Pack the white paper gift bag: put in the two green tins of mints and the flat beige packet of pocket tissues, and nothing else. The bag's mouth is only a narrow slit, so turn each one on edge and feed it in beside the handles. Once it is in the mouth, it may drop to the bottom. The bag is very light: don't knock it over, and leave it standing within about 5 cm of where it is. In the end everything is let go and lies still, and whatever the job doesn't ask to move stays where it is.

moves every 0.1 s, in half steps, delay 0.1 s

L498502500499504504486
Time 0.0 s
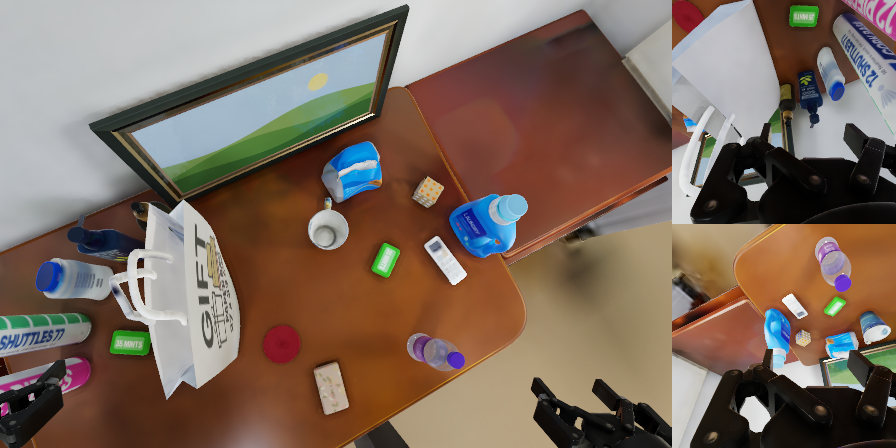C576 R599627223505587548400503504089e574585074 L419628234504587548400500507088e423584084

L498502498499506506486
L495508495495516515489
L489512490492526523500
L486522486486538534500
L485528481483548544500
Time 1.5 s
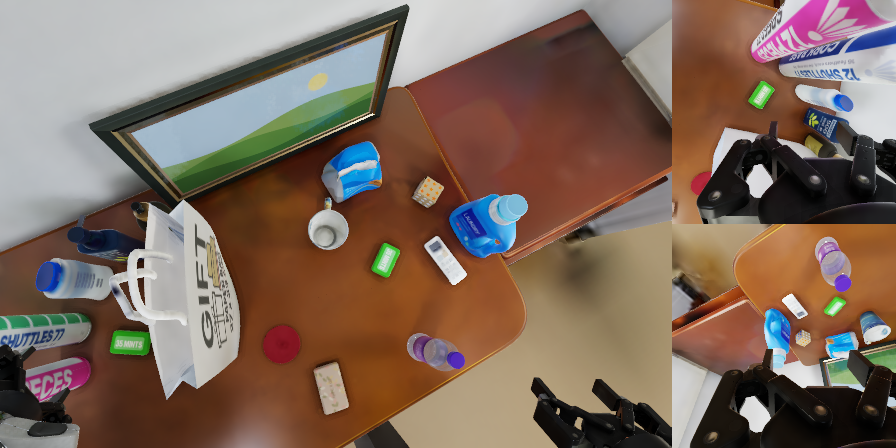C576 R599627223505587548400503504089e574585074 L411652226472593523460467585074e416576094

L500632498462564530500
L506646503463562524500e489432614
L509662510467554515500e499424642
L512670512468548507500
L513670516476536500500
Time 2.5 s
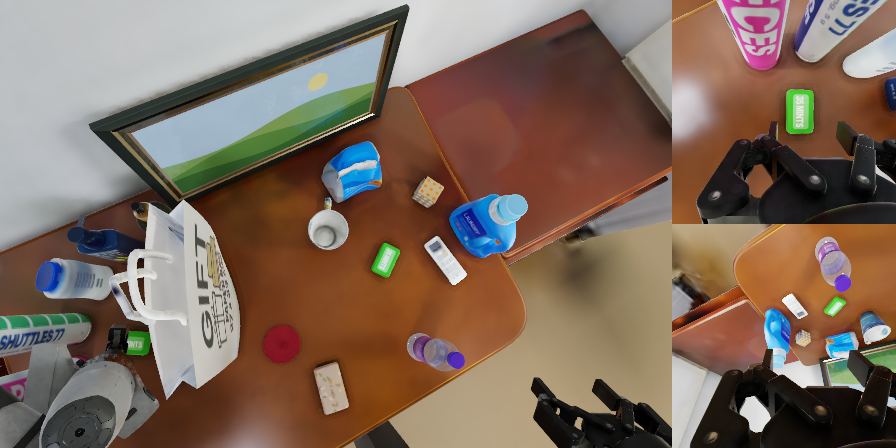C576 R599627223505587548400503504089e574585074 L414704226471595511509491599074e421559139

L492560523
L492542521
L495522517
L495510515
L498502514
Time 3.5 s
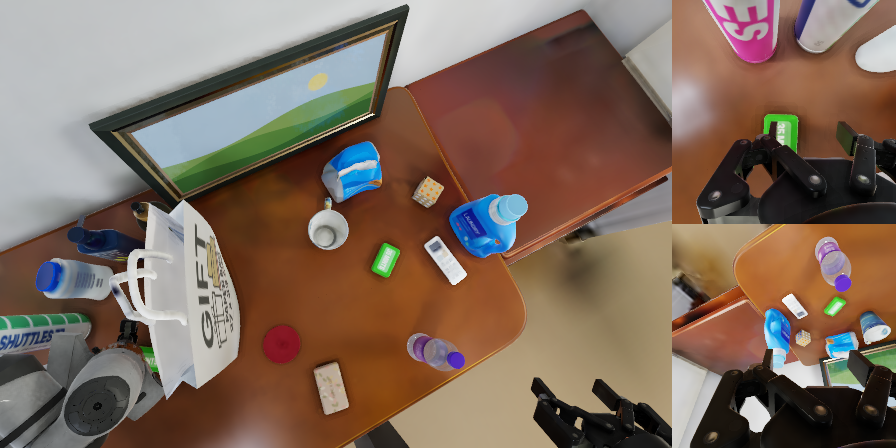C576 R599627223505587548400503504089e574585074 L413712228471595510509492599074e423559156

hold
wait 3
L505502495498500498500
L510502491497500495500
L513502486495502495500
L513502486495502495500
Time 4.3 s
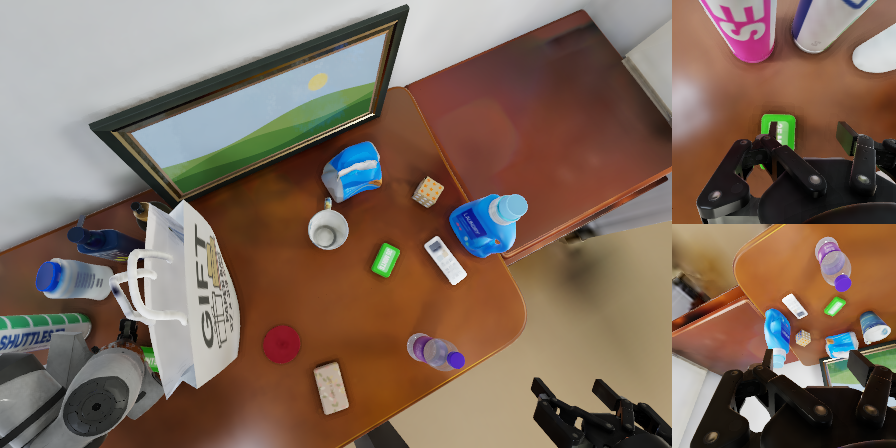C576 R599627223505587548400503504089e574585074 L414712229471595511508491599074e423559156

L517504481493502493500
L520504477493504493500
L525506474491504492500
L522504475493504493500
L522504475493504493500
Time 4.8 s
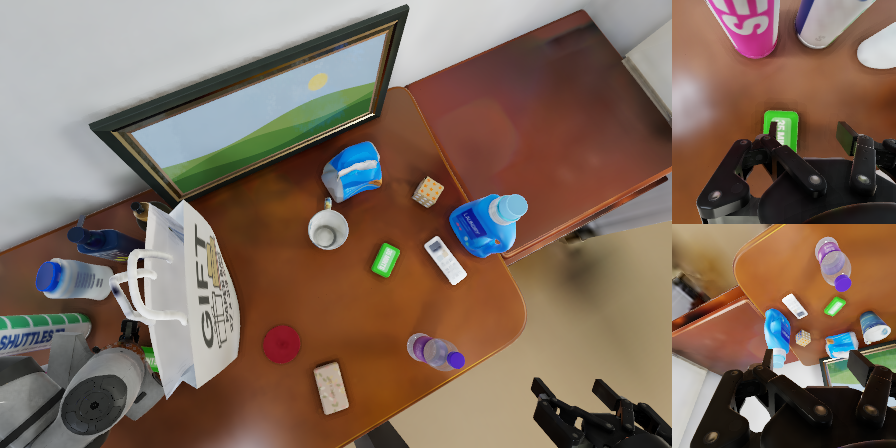C576 R599627223505587548400503504089e574585074 L415713227473596509508493599074e423559156

L522504475493504493500
L523506473493504493500
L520504475493504493500
L520506475493504493500
L520506475493504493500
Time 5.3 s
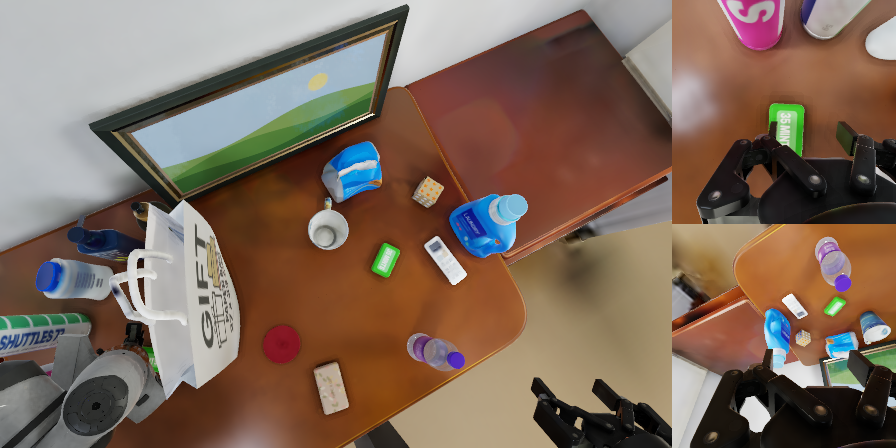C576 R599627223505587548400503504089e574585074 L417714225475597507509495599074e424559156

L522508475493504493500
L523510473493504493500
L522512475493504493500
L520514475493504493500
L518516477493504493500
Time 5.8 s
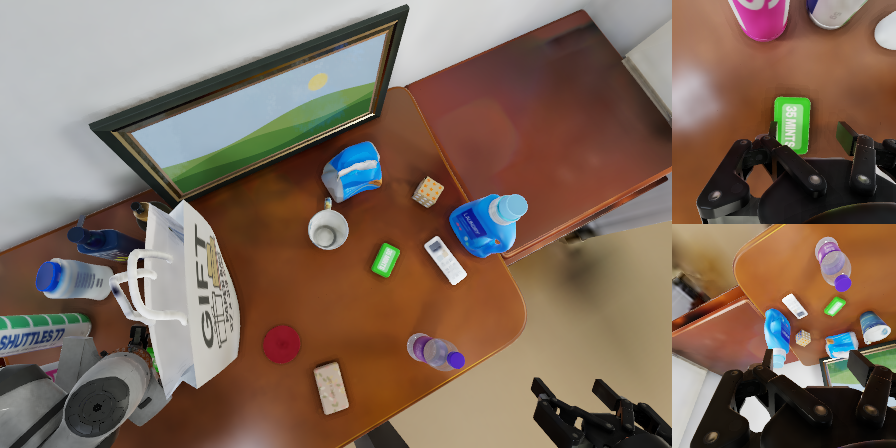C576 R599627223505587548400503504089e574585074 L419716223478597506509496599074e424559157

L516518476493504493500
L516516478493504493500
L515518480493504493500
L515518482493504495500
L513518482495504495500
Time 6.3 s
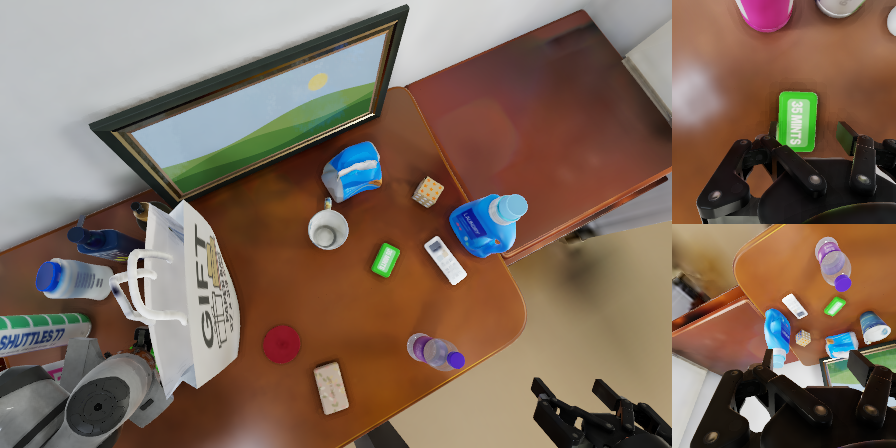C576 R599627223505587548400503504089e574585074 L421718222480598504510498599074e424560160

L511518484495504495500
L511520486494504497500
L508518487
L506518491
L505518495
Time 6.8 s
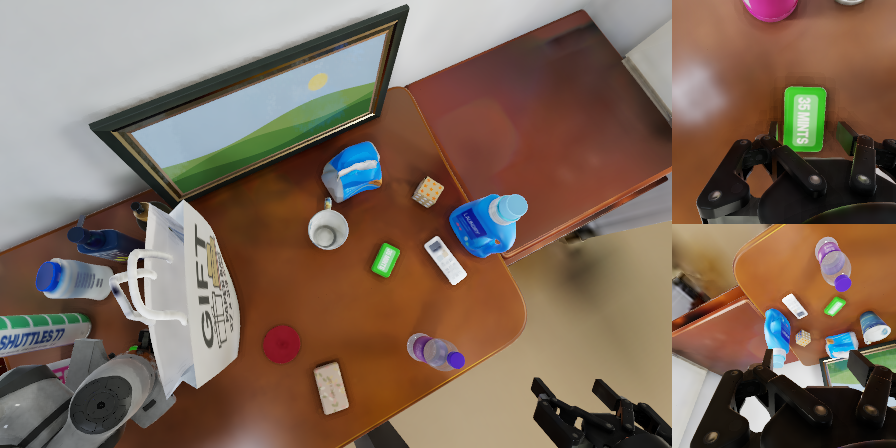C576 R599627223505587548400503504089e574585074 L422722220482598502511500599074e425561164

L502518498
L502514500
L502508500
L502504500
hold
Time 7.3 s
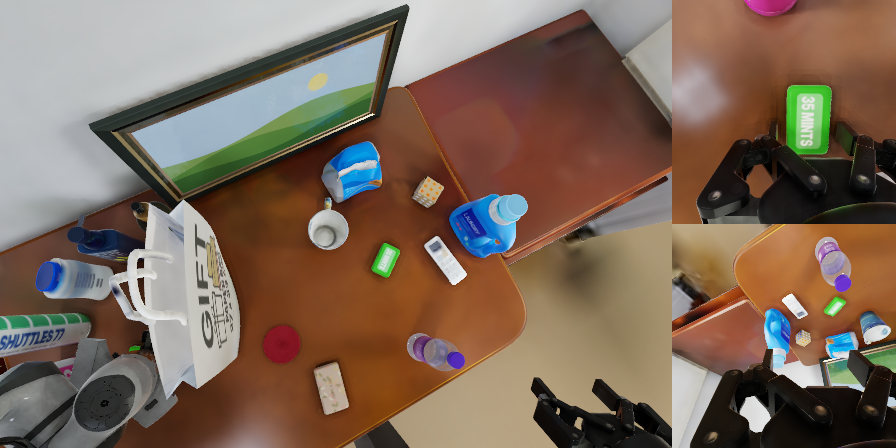C576 R599627223505587548400503504089e574585074 L422724220482598502512500599074e425561167

hold
hold
L502500500500500500460
L502500500500500500460
L502500500500500500460
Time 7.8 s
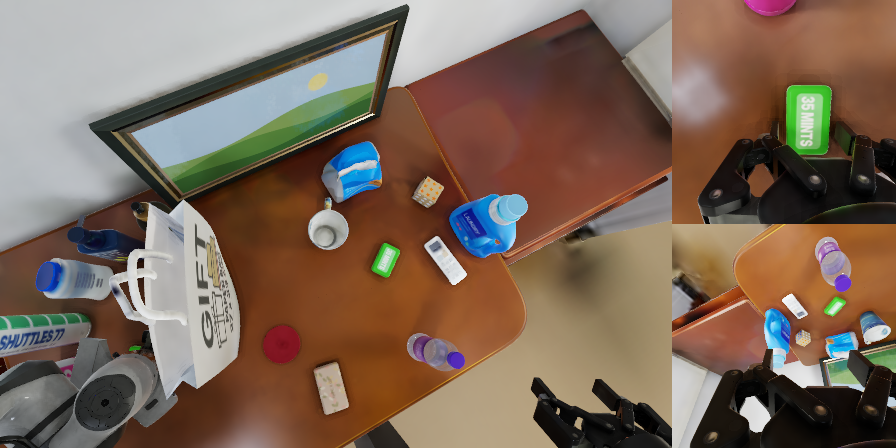C576 R599627223505587548400503504089e574585074 L422724220482598502512500599062e425561167

L502500500500500500460
L500500500500500500460
L500500500500500500460
L500500500500500500460
L500500500500500500460
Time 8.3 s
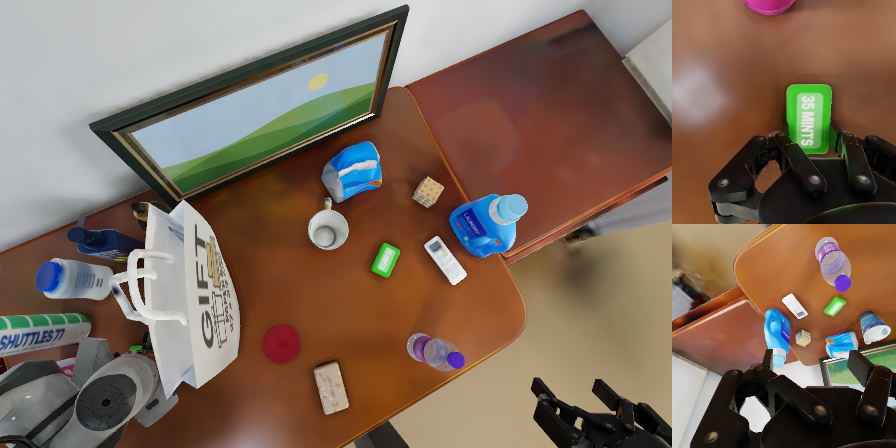C576 R599627223505587548400503504089e574585074 L422724220482598502512500599049e426561167

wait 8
L500494500
L500490500
L500474498500498498490
L500458498
L501426496499500496490
L504398488
L510364479495502493490
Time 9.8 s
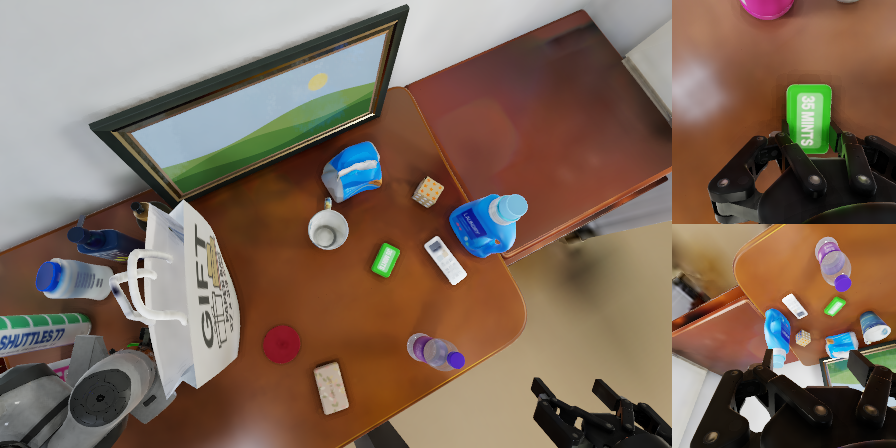C576 R599627223505587548400503504089e574585074 L422719222482598501510501600049e424560158

L517342470495502491490
L526324466494502485490
L531318461495502481490
L537316464496500473490
L540314468495498469490
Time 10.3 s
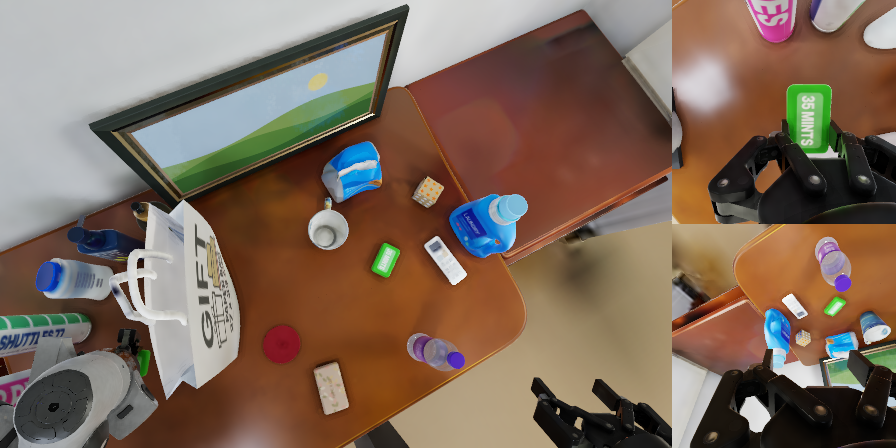C576 R599627223505587548400503504089e574585074 L424690221486599497507504600049e415562127

L547316473498496463490
L552316478499496457490
L560320484502494450490
L563324488503492444490
L568334493508490439490
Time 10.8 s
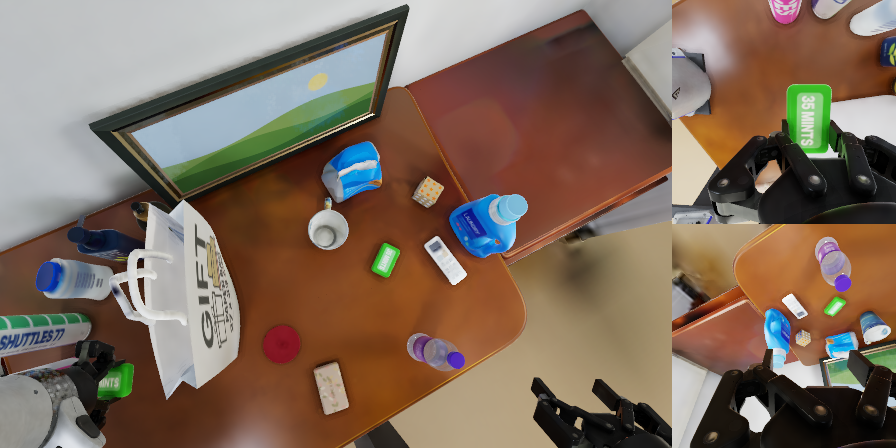C576 R599627223505587548400503504089e574585074 L431658220509600499498501600049e404572106

L572340496511488435490
L575354500514488429490
L579364503516486426490
L582380506519484422490
L585392512523482421490
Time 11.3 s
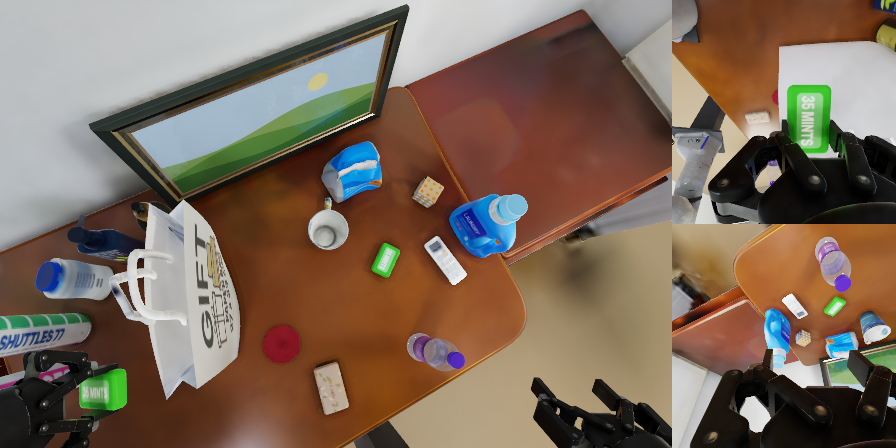C576 R599627223505587548400503504089e574585074 L443633223548587511486495599049e396580098

L586412517525480423490
L589432515525480425490
L583456512523484433490
L580472509522488439490
L568490507520492453490
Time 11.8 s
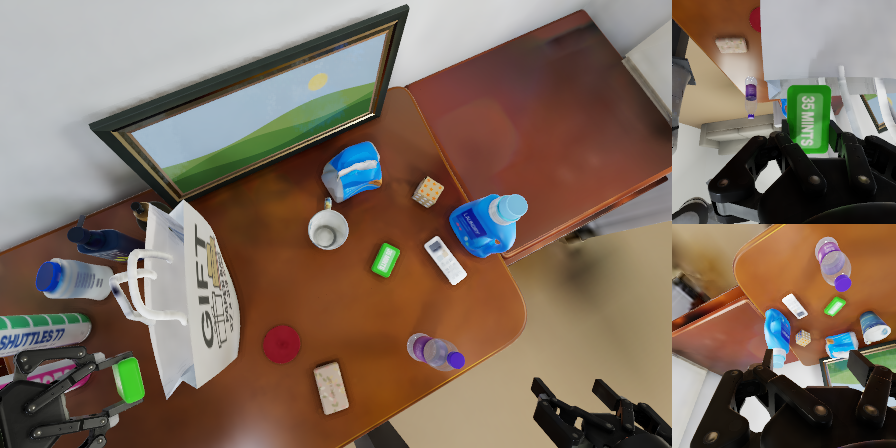C576 R599627223505587548400503504089e574585074 L456622230576559529470491595049e387589094

L560502506516494462490
L544506503514498474490
L532506501511500484490
L518498499510500489490
L511492496508500491490
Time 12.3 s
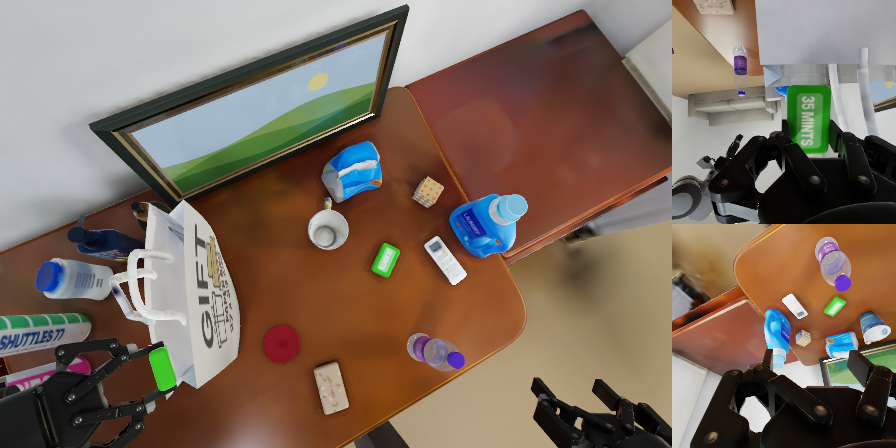C576 R599627223505587548400503504089e574585074 L463625232582547534466492594049e381594095

L507488495507502493490
L507488495507502493490
L507488495507502493490
L507488495507502493490
L505490495507502493490
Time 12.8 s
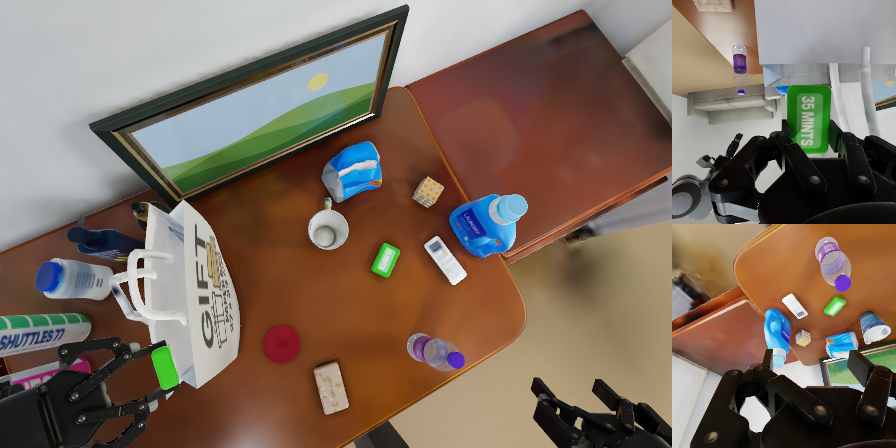C576 R599627223505587548400503504089e574585074 L464624232582545534466491594049e380594095

L505494495505500495490
L503496496
L503498496
hold
hold
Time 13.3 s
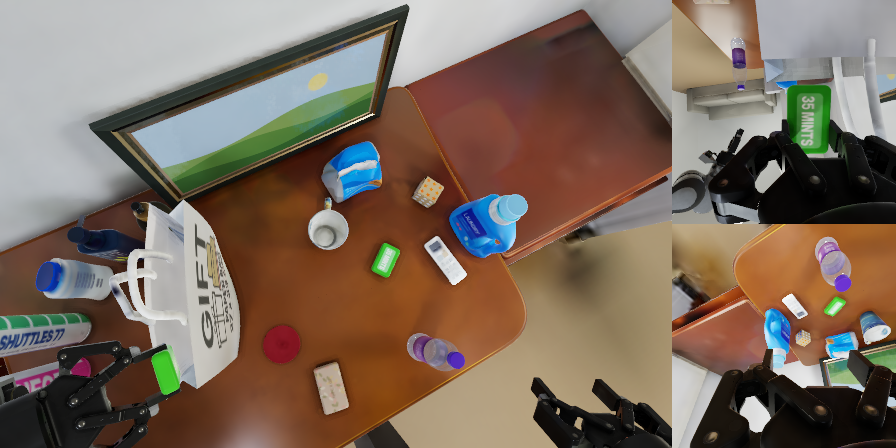C576 R599627223505587548400503504089e574585074 L464623231584542535466490593049e379596094

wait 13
L501502504
L503502505500500502490
L505506507
L507508507499500504490
L505512507
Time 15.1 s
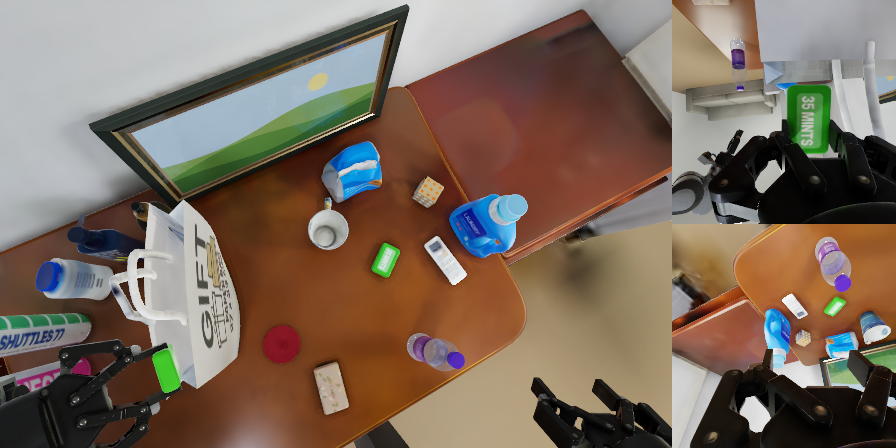C576 R599627223505587548400503504089e574585074 L464624232583543535465490593049e379596095

L505516505
L502518502
L500522500e508490503
L496528499e506492501
L492534501
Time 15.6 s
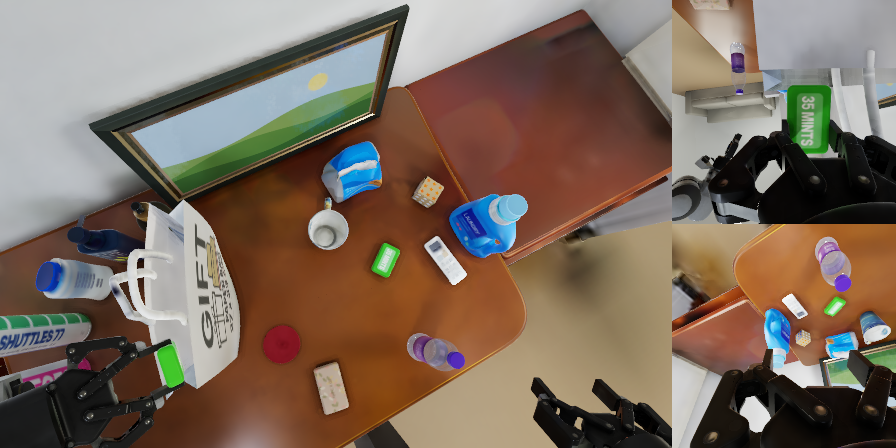C576 R599627223505587548400503504089e574585074 L465627232583544535465491593049e380594096

L488538500
L488536500
L488530498
L490526498
L492518499
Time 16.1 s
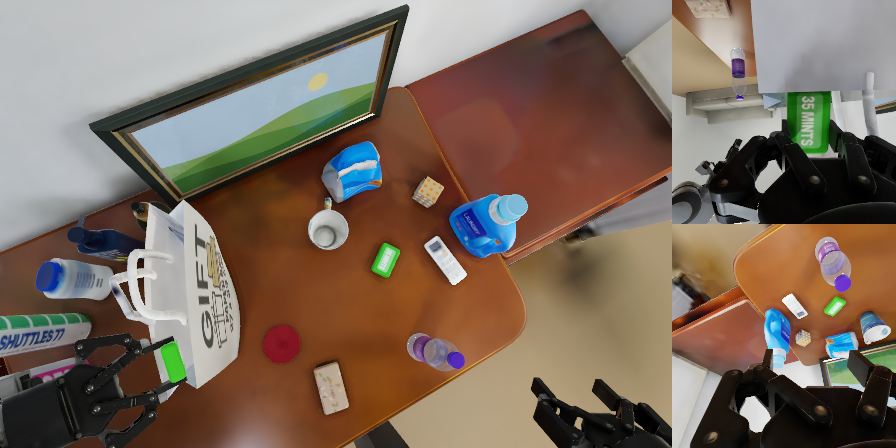C576 R599627223505587548400503504089e574585074 L463633233583544535465491593049e380593096

L494512497e507496495
L494508497504502501514e507496495
L496506497502502500510
L496504497502502500510
L499504496502502500505
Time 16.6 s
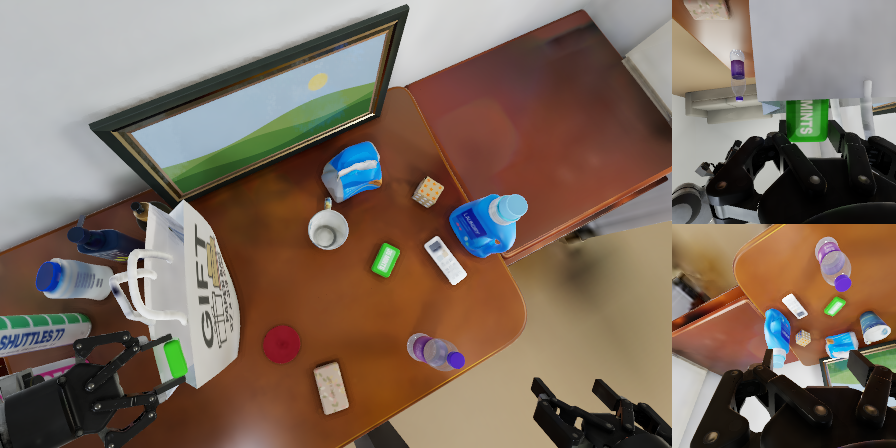C576 R599627223505587548400503504089e574585074 L463634233583544535465490593060e381593096

L499504496
L499504496
L501502496
hold
hold
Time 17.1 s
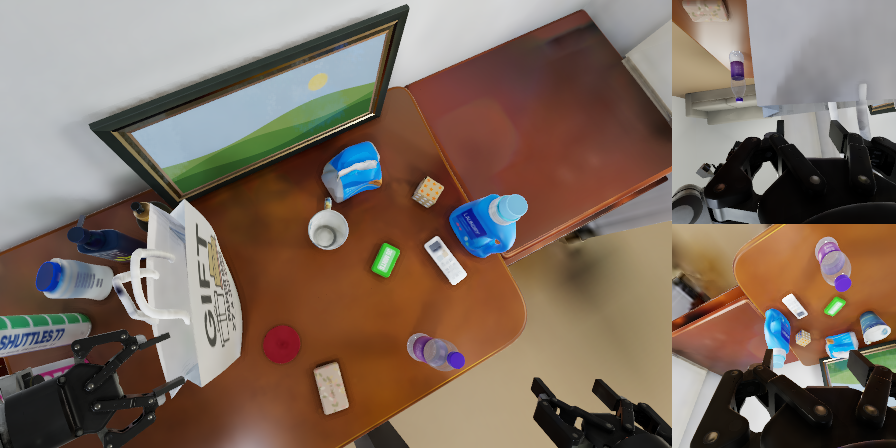C576 R599627223505587548400503504089e574585074 L463634233583544535466489593060e381592096

hold
hold
hold
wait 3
R497506506498502502486 L492494497
R494512509495502503486 L487490492
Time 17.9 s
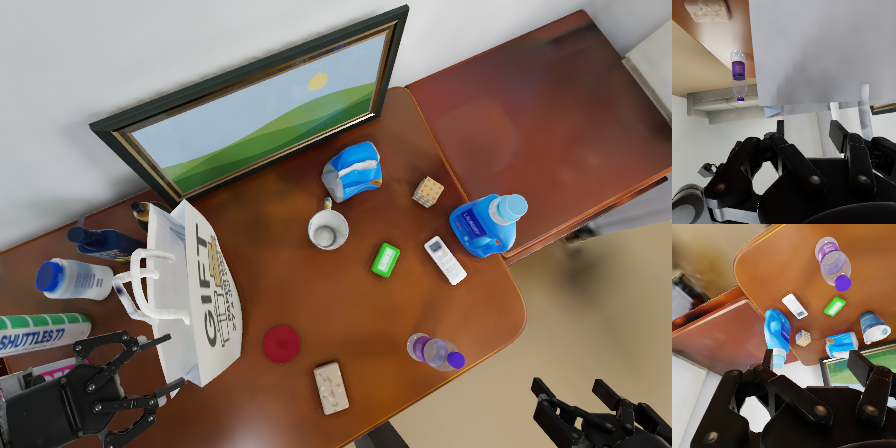C576 R599627223505587548400503504086e574584075 L463634232583544535466490594060e382593095

R483532528489504504489 L468474483498500502500
R472548544483508507500 L452458474495498503500
R458574570476512510500 L431438462490494509529
R446590590471514513500 L415424451484490511529
R441606610467516515500 L413422449480486513526
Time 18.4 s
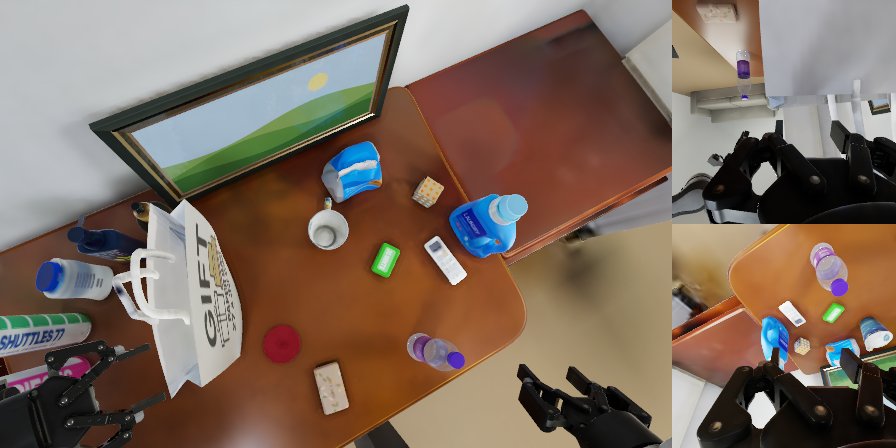C576 R595636228504591541400501508075e575577084 L455628227583546533466493594071e389595088

R437614621465518514500 L417424450479482515517
R436620627465520514500 L430438456484482513508
R433624631465522514500 L443450462486482512500
R432628630467524513500 L460468471490484509500e538526470
R432628630467524513500 L471478477493486507500e528522476
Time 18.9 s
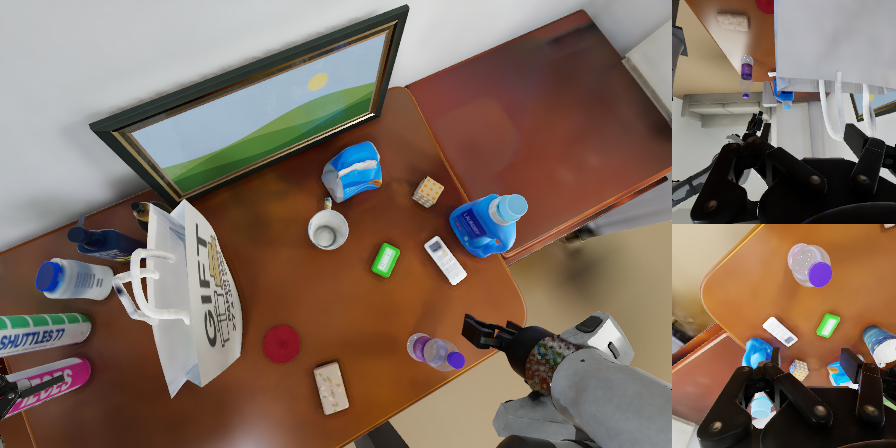C576 R584657245501598522402497518075e577562116 L443616220577552536459499591088e400599079

R432632629468524511500 L482490487495490505500
R432634629470524511500 L487496492495492505500
R433638625472526510500 L493498495495494503500
R435642623472526510500 L494498497495496503500
R438642613475524506500 L494500497495496503500
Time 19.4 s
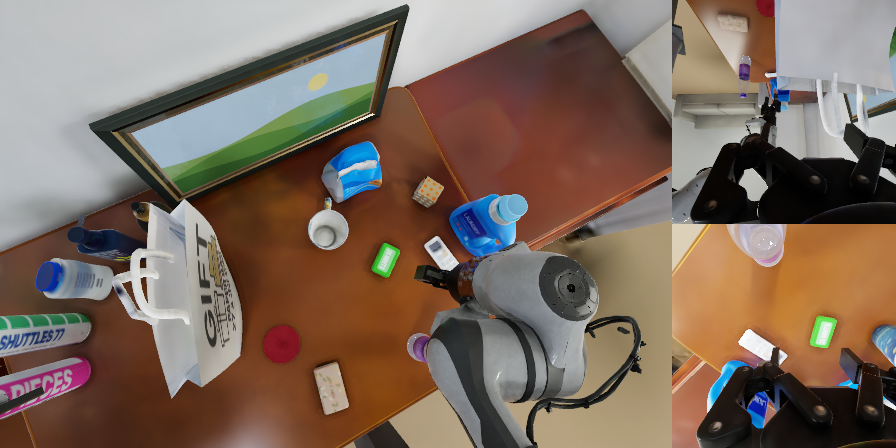C576 R572681264497600503405496532075e578562154 L441615218576553537457499590088e404600076

R444640606477524504500 L494500497495496503500
R455630588479520503500 L496498497495496503500
R463620573484516501500 L498496498
R477600555488512500500 L500496498
R485584540492510499500
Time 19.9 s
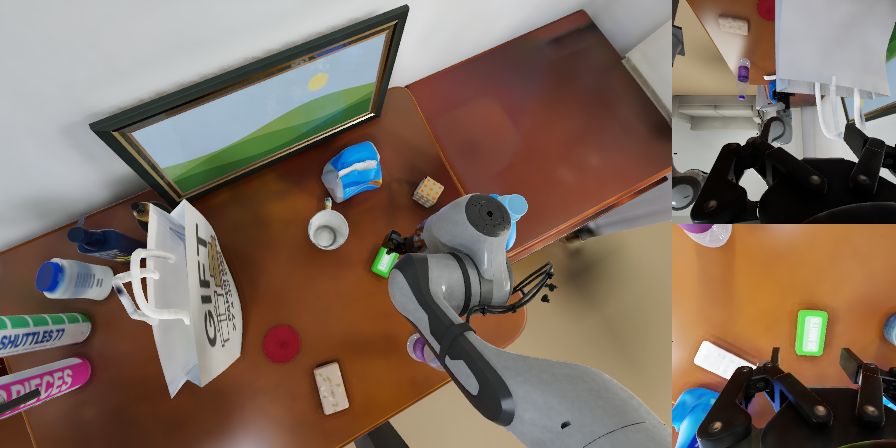C576 R564705277494600492409498542075e578573181 L440615218574555538455500589088e404601076

R493558529494508497500
R498540522499506496500
R501520518 Le508492501
R502508514 Le510492502
R504502511
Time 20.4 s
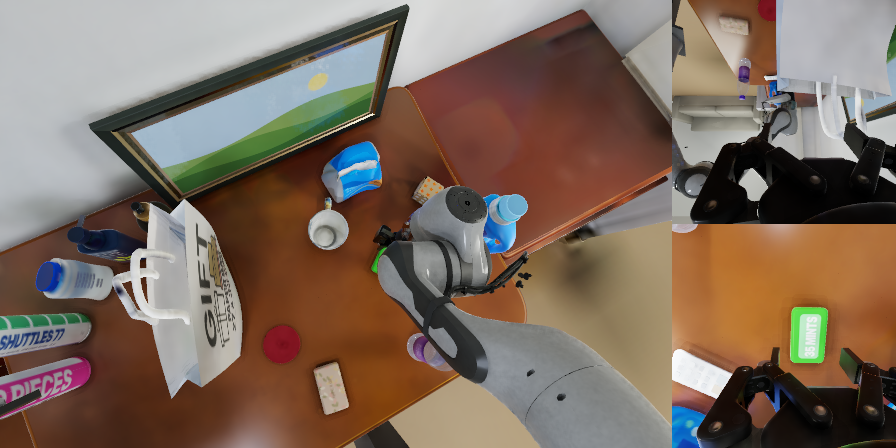C576 R562713279493599490410498544075e578579189 L440615218575555537455500589088e403601076

R504500511
R507500509
R507502509
R505502507
R501502504
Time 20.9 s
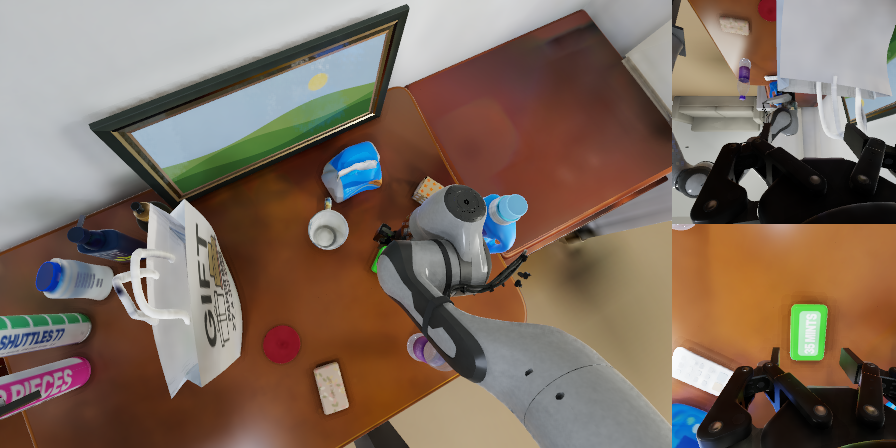C576 R563713280495599491411499545075e578579189 L440615218574555537455500589088e403601076

R502502502
R500502502
hold
hold
hold
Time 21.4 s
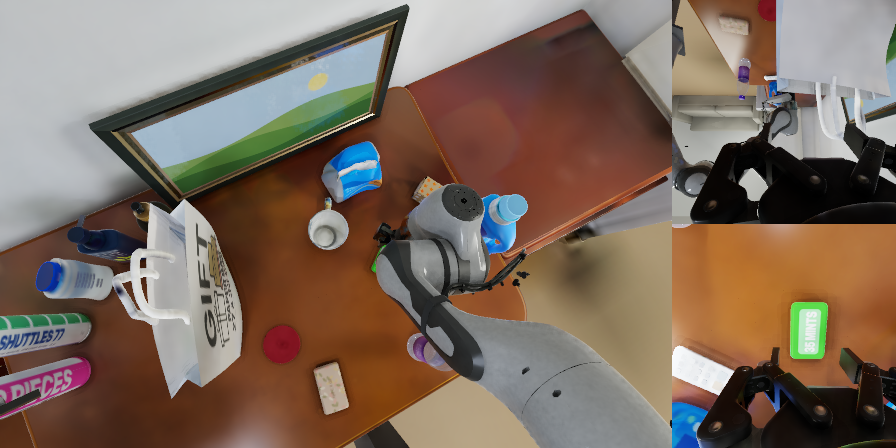C576 R563713280495599491411500545075e578580190 L440615218574555538455500589088e404600076

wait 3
R500504500
R498508502
R498514502
R495518503
R495518503
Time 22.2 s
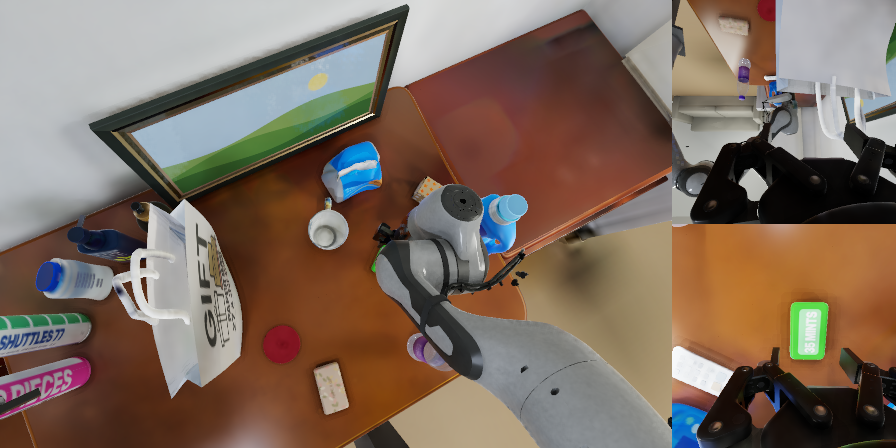C576 R563715280495599491411500545075e578580190 L440615218574555538455500589088e404600076

R497518504
R497518504
R498516502
R500516502
R500518502
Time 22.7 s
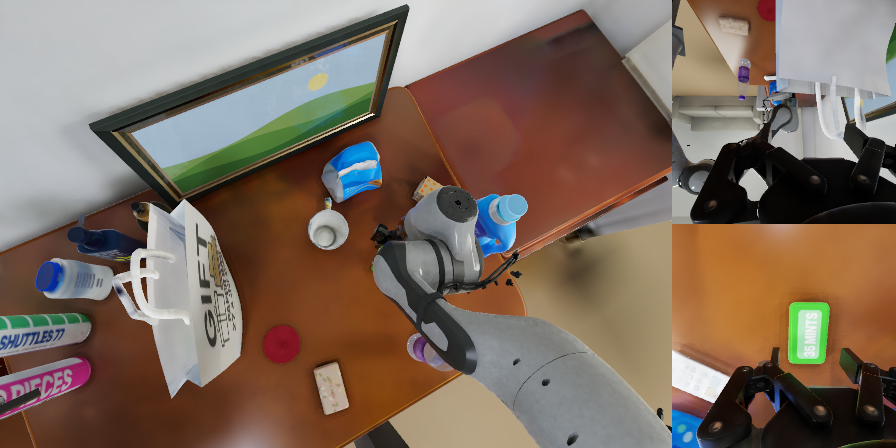C576 R562718280495599491411500545075e577582192 L440615218575555538455500589088e404600076

R500516502
R500518502
R500518500
R500516500
R500518500
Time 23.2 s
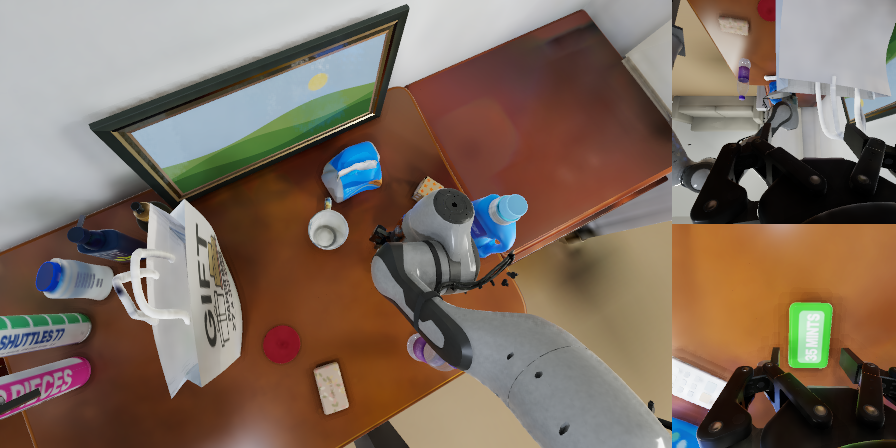C576 R562721280495599491411500545075e577583193 L440615218575555538455500589088e404600076

R500518502
R500516502
R500510502
R500506502
hold
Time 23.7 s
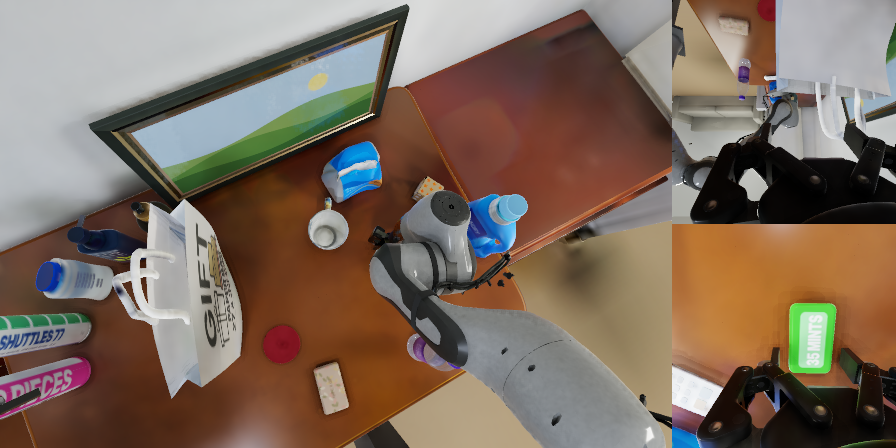C576 R562723280495599490411500545075e577584194 L440615218575555538455500589088e404600076

hold
hold
R502500500500500500460
R500500500500500500460
R500500500500500500460
R500500500500500500460
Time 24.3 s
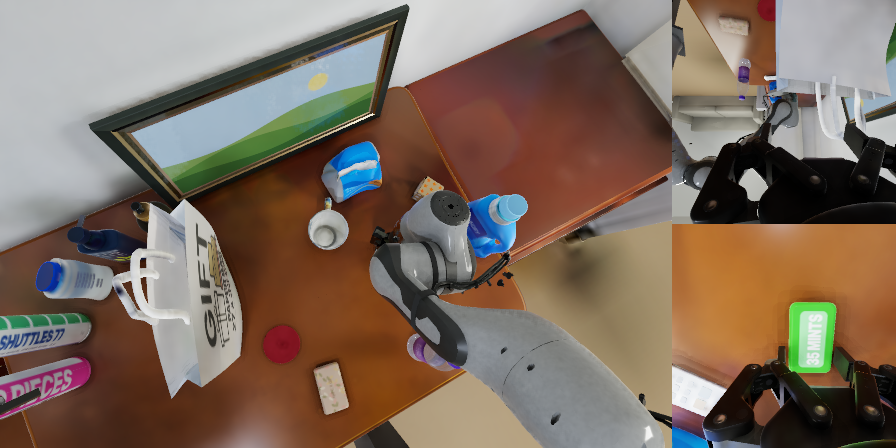C576 R562723281495599491411500545053e577585194 L440615218575555538455500589088e404600076

R500500500500500500460
R500500500498500500460
R500500500498500500460
R500500500498500500460
hold
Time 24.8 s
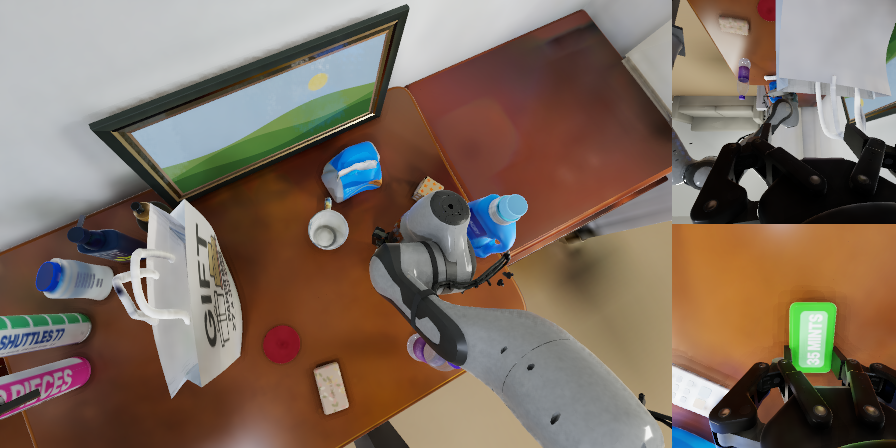C576 R562723281495599491411500545049e577585195 L440615218575555538455500589088e404600076

hold
hold
hold
hold
hold
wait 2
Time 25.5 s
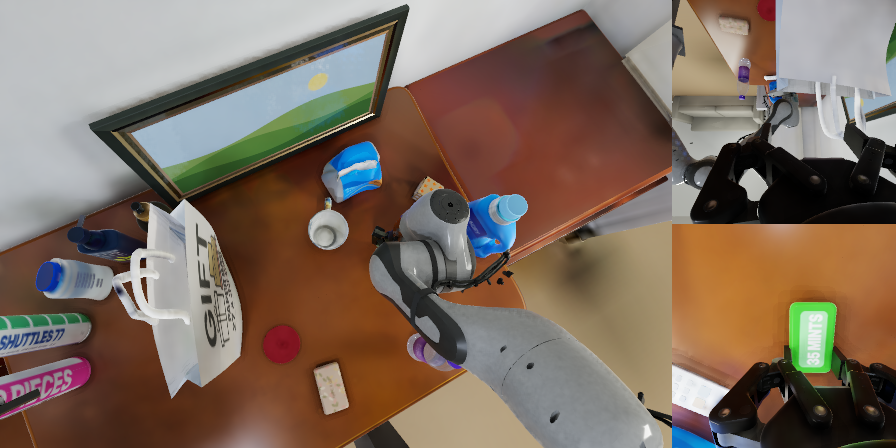C576 R562723281495599490411500545049e577585195 L440615218575555538455500589088e404600076

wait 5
R500492498
R500484498500498502490
R496462497499494504490
R492438499499490508490
R482406501500480514490
R469378503500470522490
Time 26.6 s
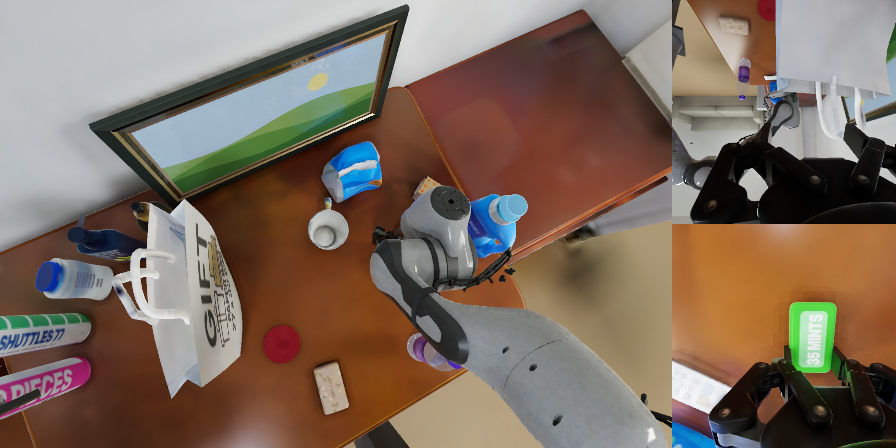C576 R562720281495599488409501542049e578583193 L440615218575555537455500589088e404600076

R451358502501460533490
R439348500499452540490
R427348500502446547490
R418354503504442549490
R412364504506440552490
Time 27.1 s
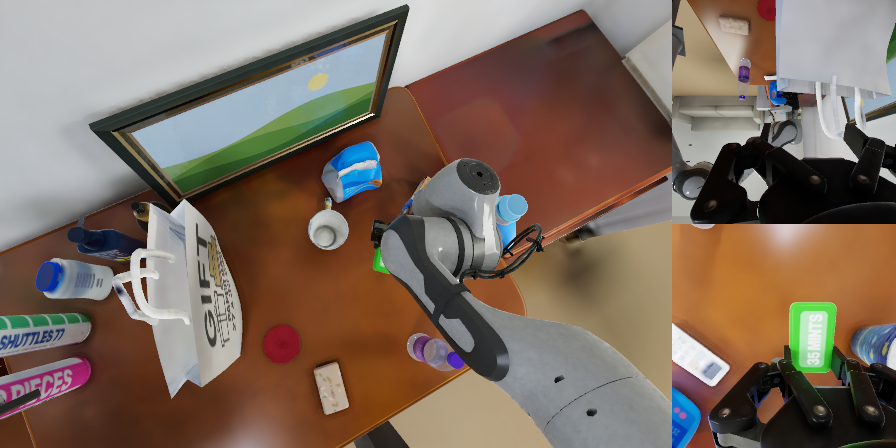C576 R552695281481597483403484516049e580578187 L440615218575555537455500589088e404600076

R410370505507438554490
R405376508511438557490
R403378510514438559490
R403380512516440560490
R400384516518440562490
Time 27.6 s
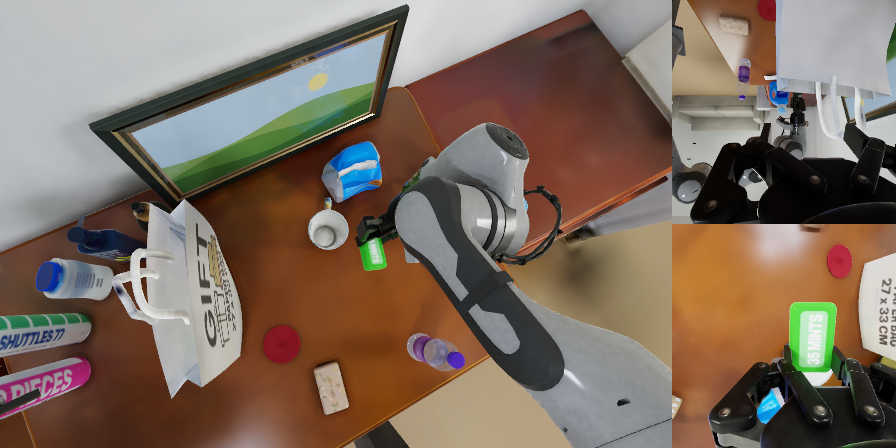C576 R536674281462589474412457479049e582576186 L440615218575555538455500589088e404600076

R398388517520442564490
R395392521523442567490
R393394523525444569490
R392396525527446569490
R392396525529448572490
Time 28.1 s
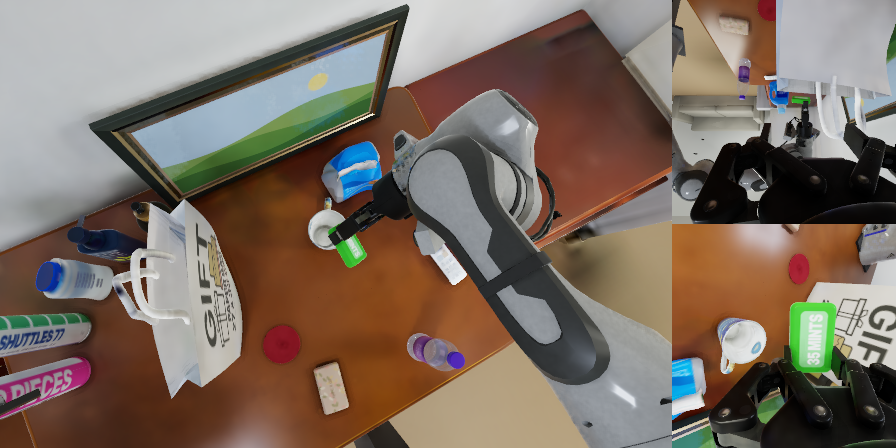C576 R519656281445576466444436447049e583579189 L440615218575555537455500589088e404600076

R390394524531450572490
R390394524532452574490
R390394524534454575490
R391396522536458577490
R389396522535460579490
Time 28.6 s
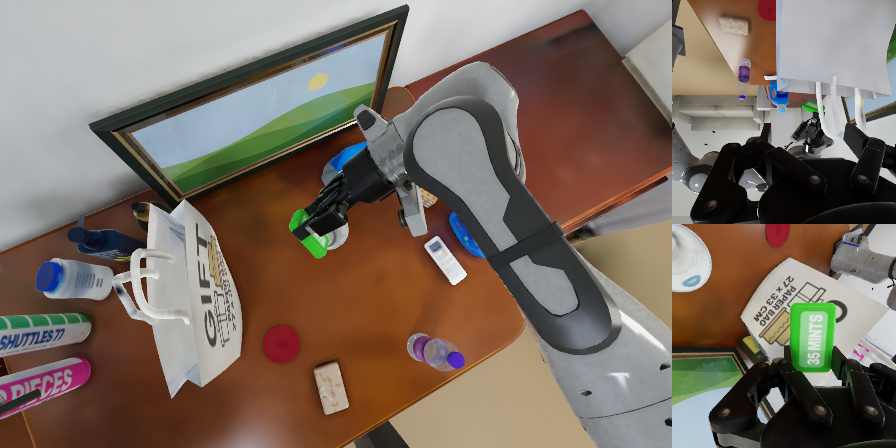C576 R499641281431559458489434426049e583587196 L440615218575555537455500589088e404600076

R387398522537462579490
R385400521537466581490
R379404520539468582490
R377406518539472582490
R378412516539476582490
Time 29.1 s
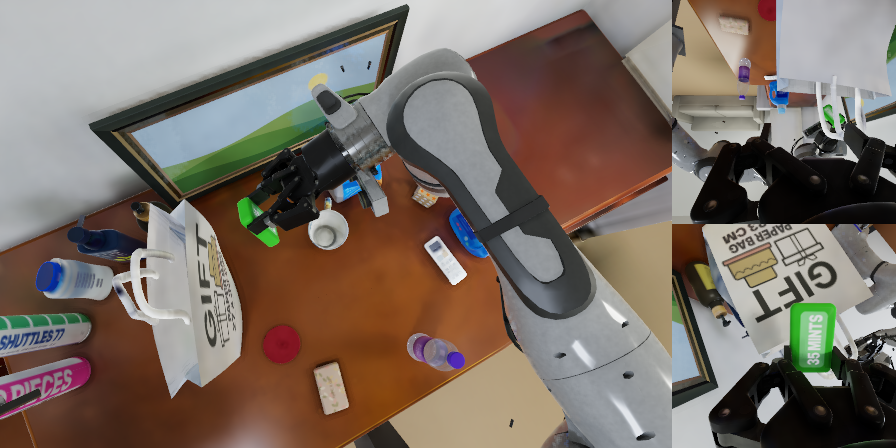C576 R479628281422538451531455416049e579598204 L440615218575555537455500589088e404600076

R380416514537480579490
R389428512532484572490
R395438511530490566490
R409454509523494555490
R422464507518498548490
